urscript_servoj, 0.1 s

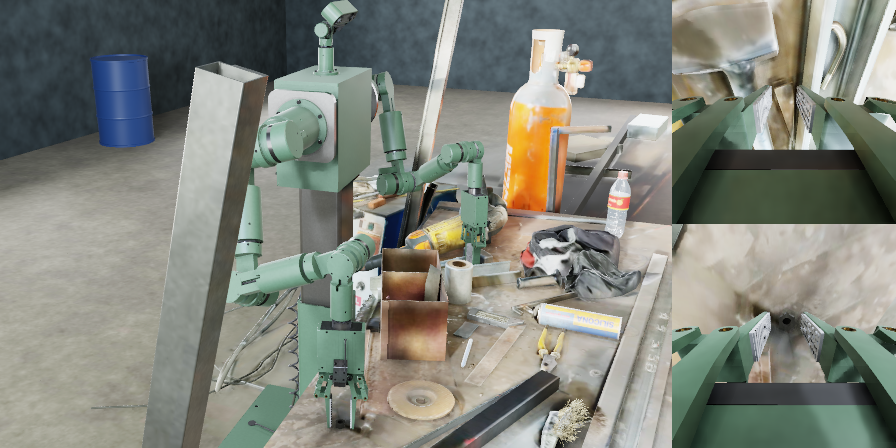R joints 107 -60 97 93 29 -113 -109, 326 -674 17, 0 0 -100, -97 -25 0, 38. L joints -106 -107 131 -99 2 118 -80, 455 188 39, 5 -6 -100, 60 -80 7, 31. Torso joints 355. Base. Camera 721 -1843 892, -31 89 -34, 94 33 0
servoj([1.8630, -1.0434, 1.6941, 1.6246, 0.5007, -1.9719, -1.9095]) # right
rq_move(140) # right
servoj([-1.8421, -1.8760, 2.2882, -1.7248, 0.0358, 2.0541, -1.3913]) # left
rq_move(161) # left
set_torso([0.355])
set_base([0.000, 0.000, 0.0000])

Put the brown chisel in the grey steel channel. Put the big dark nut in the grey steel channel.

servoj([1.8621, -1.0446, 1.6934, 1.6238, 0.5000, -1.9708, -1.9095]) # right
rq_move(137) # right
servoj([-1.8347, -1.8724, 2.2894, -1.7071, 0.0377, 2.0292, -1.3909]) # left
rq_move(154) # left
set_base([0.000, 0.000, -0.0001])
